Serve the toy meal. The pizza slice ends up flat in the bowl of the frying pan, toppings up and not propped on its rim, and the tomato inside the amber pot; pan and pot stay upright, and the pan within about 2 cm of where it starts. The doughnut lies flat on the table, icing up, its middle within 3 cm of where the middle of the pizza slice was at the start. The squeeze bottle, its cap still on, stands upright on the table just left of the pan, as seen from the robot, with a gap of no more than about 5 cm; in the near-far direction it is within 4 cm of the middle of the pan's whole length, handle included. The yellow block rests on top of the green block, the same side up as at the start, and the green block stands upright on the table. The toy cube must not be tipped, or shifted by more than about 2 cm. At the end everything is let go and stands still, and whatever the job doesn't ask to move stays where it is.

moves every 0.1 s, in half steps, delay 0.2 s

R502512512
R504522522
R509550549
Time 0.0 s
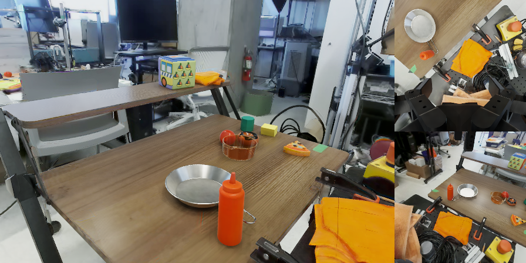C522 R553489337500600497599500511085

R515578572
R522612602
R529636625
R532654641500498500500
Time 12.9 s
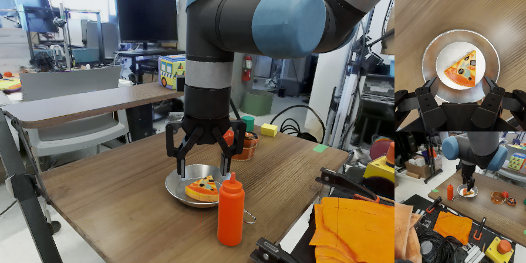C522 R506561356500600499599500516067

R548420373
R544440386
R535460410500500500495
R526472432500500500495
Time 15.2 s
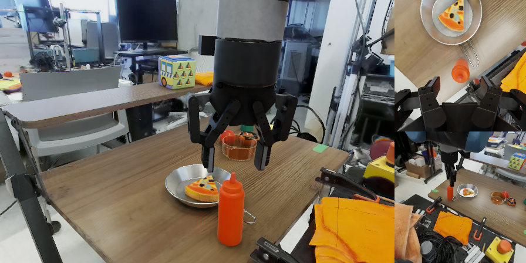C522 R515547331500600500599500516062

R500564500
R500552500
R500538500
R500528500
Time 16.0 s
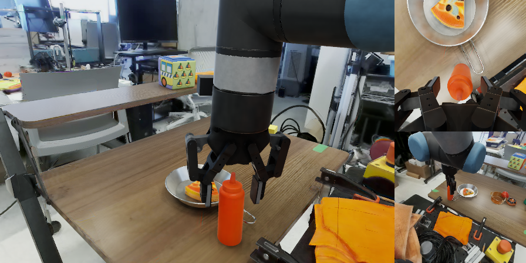C522 R515558331500600500599500516062

R500504500500500500460
R500502500500500500460
R500498500500500500460
hold
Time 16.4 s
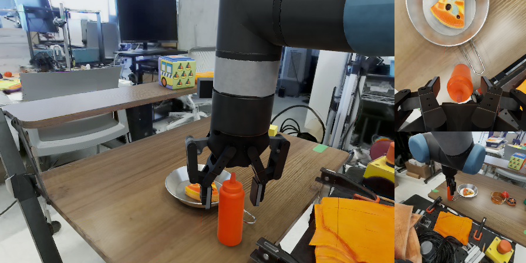C522 R515559331500600500599500516062

R500496500500500500460
R500496500500500500463
R500496500500500500466
R500498500500500500466
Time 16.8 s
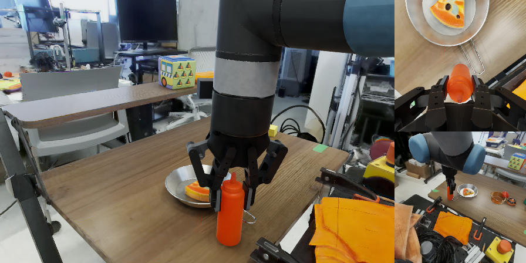C522 R515559331500600500599500516034

R498498500500500500466
R498498502
R498498502
R498498502
R498482502
R498468502
R483448505
R465434508
R427442513
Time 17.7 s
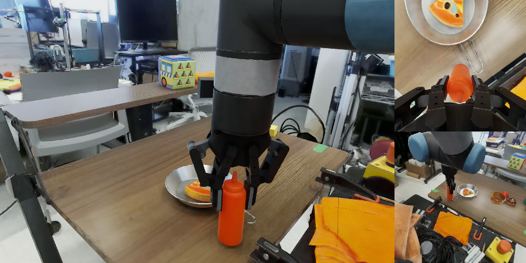C522 R516557331500600499599500516034

R396454519
R382476521
R380496522
R398514519
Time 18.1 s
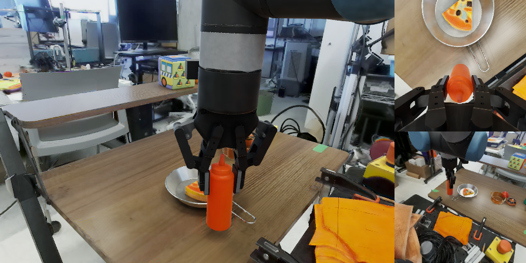C522 R509552332500600499599500516034

R415526515
R441532511
R461534509
R475530507
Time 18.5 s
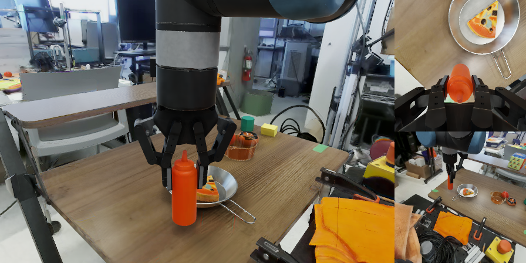C522 R496554334500600499599500516034

R485524507
R489518506
R491514506
R493508505
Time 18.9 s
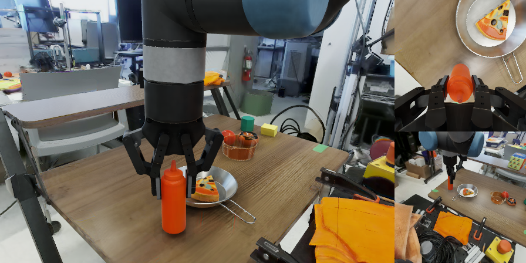C522 R494557334500600499599500516034

R493506505
R494502503
R494500503
R494500503
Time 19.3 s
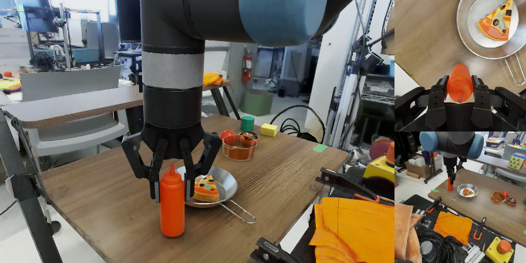C522 R494559334500600499599500516034

R496498503
R497498505
R497498505
R496498503
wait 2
R500500500500500500524
R500500500500500500524
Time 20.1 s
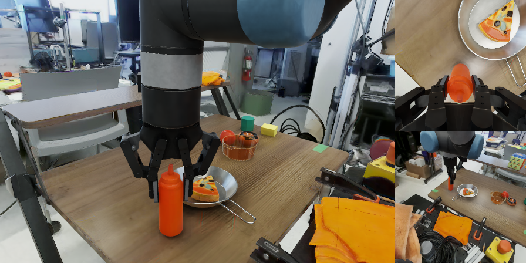C522 R493558334500600500599500516034

R502500500500500500524
R502500500500500500524
R502500500500500500523
R502500500500500500508
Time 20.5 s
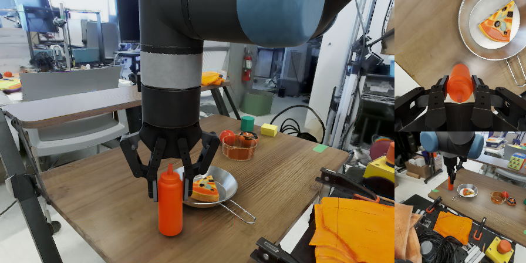C522 R493558335500600500599500516050

hold
hold
hold
R502484500
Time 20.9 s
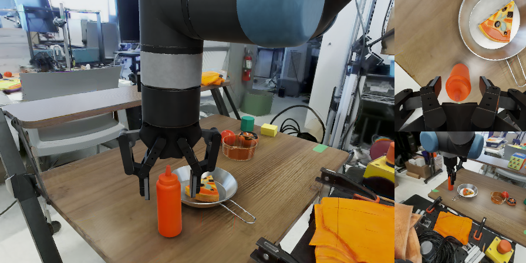C522 R493558335500600500599500516058

R502468500
R502430500
R500398502502498498500
R509376519503490495500
R519364535505484493500
R539384570506472491500
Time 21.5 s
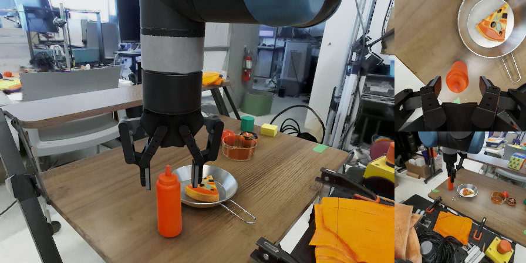C522 R494552334500600500599500516058

R559408603508466488500
R580448638510458488500
R597482663512454486500
R608510680513452483500
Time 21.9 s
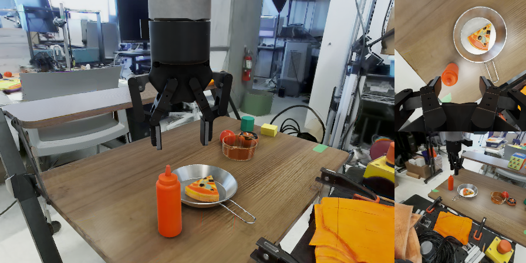C522 R499538343505600503596495528058

R613526689513450483500
R618540694513448481500
R622548693513446481500
R624552693513446481500
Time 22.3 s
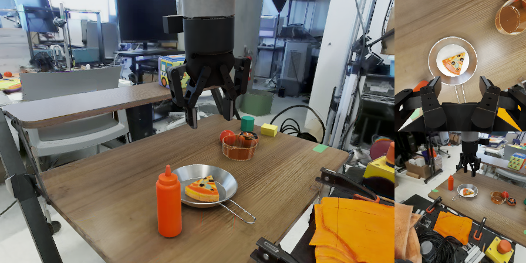C522 R510538362509599509589488544058

R624554693513446479500
R624556693513448479500
R624558691513448479500
R624556693511452482500
